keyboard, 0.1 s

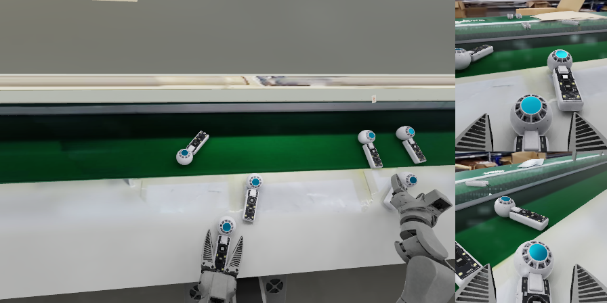R 745 695 204, 61 47 64, 72 1 -69, 98. L 37 698 21, 16 46 87, 98 0 -18, 99. Camera 758, 6 90 43, 100 -7 0

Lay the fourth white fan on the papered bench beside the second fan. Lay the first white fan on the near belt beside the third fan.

R> d5 f4 w5 z3 L> d1 f4 w6
